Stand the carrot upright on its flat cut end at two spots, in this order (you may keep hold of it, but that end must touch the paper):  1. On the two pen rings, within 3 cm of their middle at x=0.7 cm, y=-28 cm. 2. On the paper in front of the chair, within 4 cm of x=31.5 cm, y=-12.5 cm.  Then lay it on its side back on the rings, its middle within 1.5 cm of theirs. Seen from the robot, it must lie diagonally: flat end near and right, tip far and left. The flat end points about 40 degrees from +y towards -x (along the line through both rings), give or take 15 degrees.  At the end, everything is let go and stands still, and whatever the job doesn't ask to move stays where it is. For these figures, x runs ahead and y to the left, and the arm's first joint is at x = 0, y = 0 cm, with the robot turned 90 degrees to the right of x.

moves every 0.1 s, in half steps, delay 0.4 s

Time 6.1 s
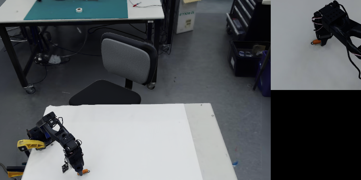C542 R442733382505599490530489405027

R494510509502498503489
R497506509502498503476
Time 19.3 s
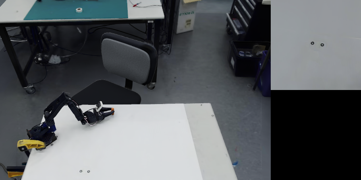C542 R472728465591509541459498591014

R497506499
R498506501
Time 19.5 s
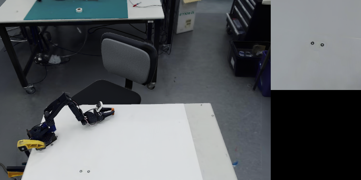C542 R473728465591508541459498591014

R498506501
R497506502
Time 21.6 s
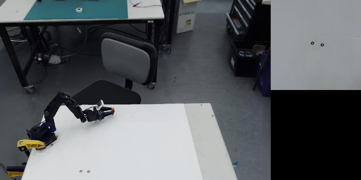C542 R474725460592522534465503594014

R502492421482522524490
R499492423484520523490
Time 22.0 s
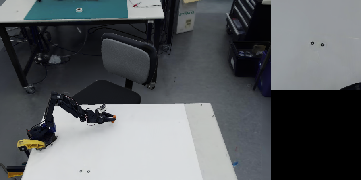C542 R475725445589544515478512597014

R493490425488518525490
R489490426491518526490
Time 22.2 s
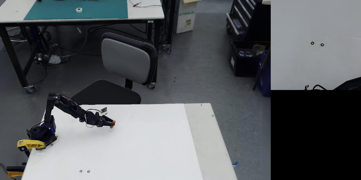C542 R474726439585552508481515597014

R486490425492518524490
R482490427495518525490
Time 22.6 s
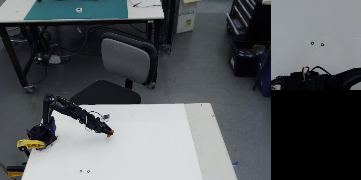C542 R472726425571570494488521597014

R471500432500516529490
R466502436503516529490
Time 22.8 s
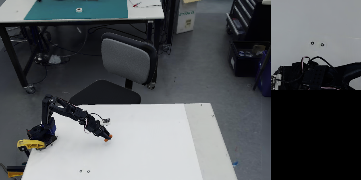C542 R470726417561578487492522597014

R465500437505516528490
R461502439506514530490
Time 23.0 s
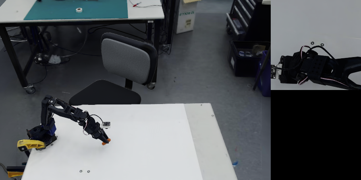C542 R469725412555582484494523597014

R460502440507514529490
R458506444511514527490
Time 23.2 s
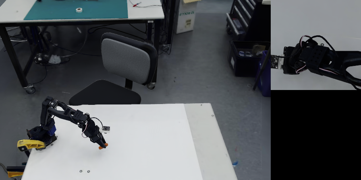C542 R466725406544588482496522598014

R456508445513514527490
R455512451514512524490
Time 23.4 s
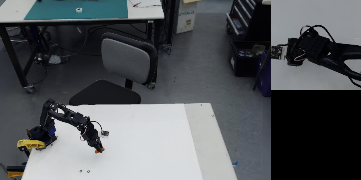C542 R461725399531594483498519598014

R459516457513512520490
R472510473509510513490
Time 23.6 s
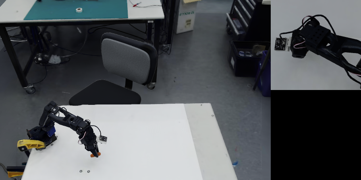C542 R457725393520597485501515599014

R479514480506506508490
R478518481507506510490
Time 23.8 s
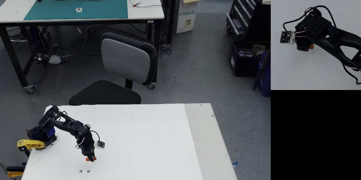C542 R453726389510599489503511599014

R480514485506506508490
R488514489
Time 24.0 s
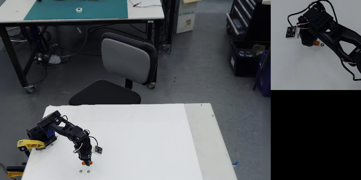C542 R450728386505600492505508600014

R491518494
R492518496
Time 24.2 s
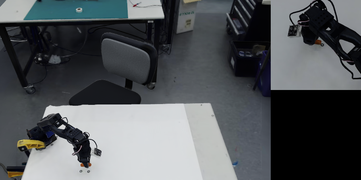C542 R449729385503600494506506600014

R492508496
R496502493500502500490
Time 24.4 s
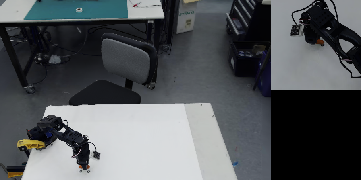C542 R448730384501600495507505600014

R496508493
R494510494
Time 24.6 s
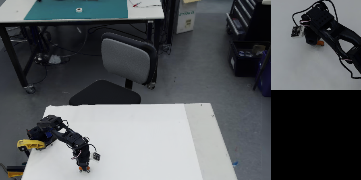C542 R447733384499600496507504600014

R494508494
R494506494
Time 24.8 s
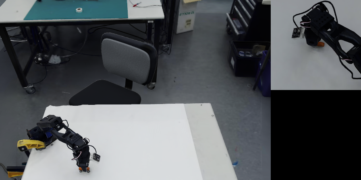C542 R447734384499600497507503600014

R495504496
R493504497
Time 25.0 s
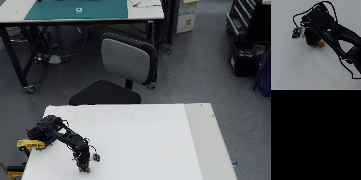C542 R447735384500600496507504600014

R493504497
R493504497
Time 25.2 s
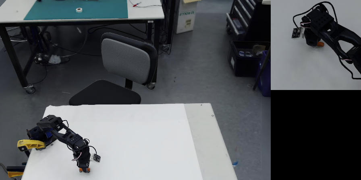C542 R447735384500600496507504600014

R493504497
R493504497
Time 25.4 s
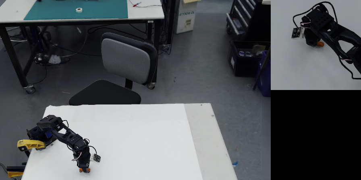C542 R447735384500600496507504600014

R493502497
R493502497
R493502497
R493502497
R493504497
R493502497
R493502497
R493502497501502502514
R493502497501502502505
R493502497501500502511
R494500499500500500506
R496492501500502500512
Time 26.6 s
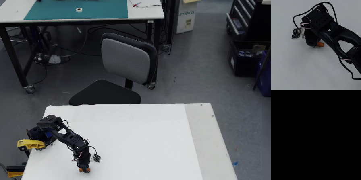C542 R447735384500600496507504600015

R496486501499502498508
R496470501496500493509
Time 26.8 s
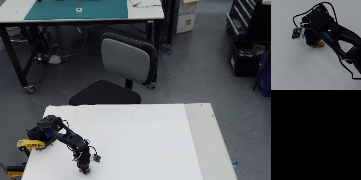C542 R447735384500600496507504600022

R496454501493500493505
R485442510492500491500
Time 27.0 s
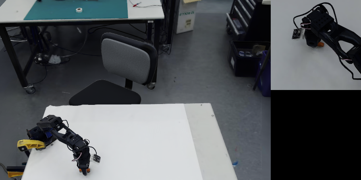C542 R447736384499600496507504600027

R475436517489500488500
R464438529489500488500
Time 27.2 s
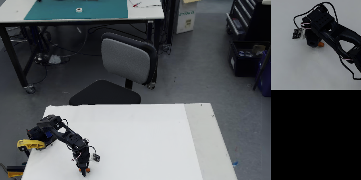C542 R446734384500600496507504600033

R457444536489500488500
R469464526493500493500
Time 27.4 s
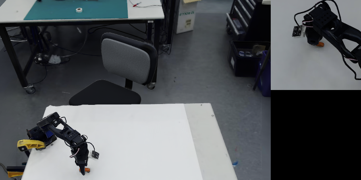C542 R445728385503600493507507600037

R483482511497500495500
R488490508
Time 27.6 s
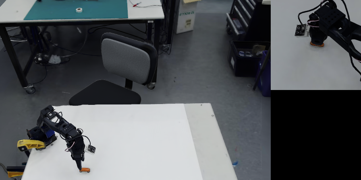C542 R443723387507599490507509599037

R488490508498500497500
R488492508
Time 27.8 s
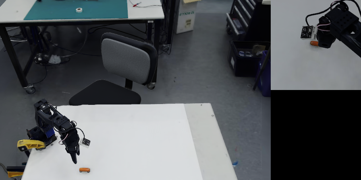C542 R438717391511599487508512599037

R492492506
R495494503
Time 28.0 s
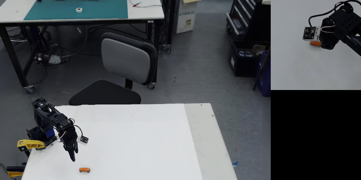C542 R438717392511599487508513599037

hold
hold
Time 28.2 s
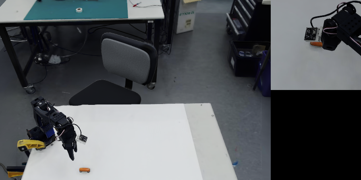C542 R437716393512598486508513599037

hold
hold
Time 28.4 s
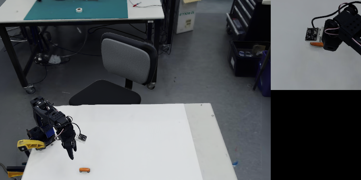C542 R436716393512598485508514599037

hold
hold
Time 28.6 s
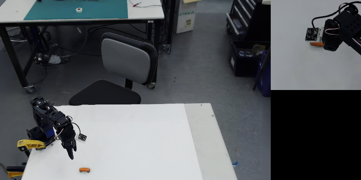C542 R436716393512598485508514599037

hold
hold
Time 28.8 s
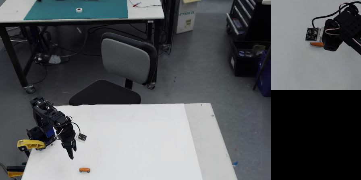C542 R436716393513598485508514599037

hold
hold
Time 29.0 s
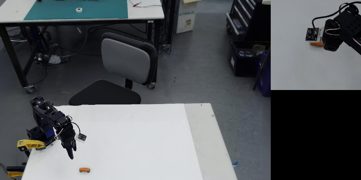C542 R436715393513598485508514599037

hold
hold
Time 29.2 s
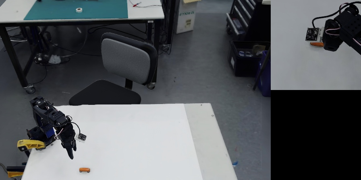C542 R436715393513598485508514599037

hold
hold
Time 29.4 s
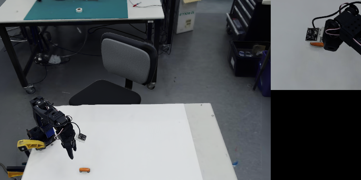C542 R436715393513598485508514599037

done
